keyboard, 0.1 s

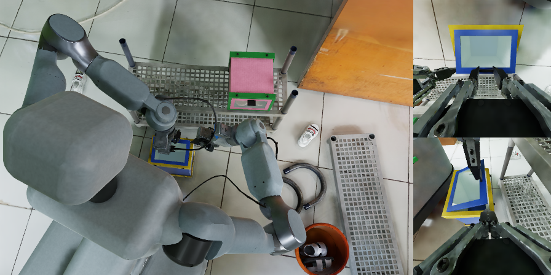R -58 1324 381, -70 70 9, 12 -1 99, 0. L -139 1284 373, 0 100 0, -99 0 11, 30. Camera 1521, 0 96 29, 100 0 0

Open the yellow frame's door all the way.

L> r5 s4 k1 x4
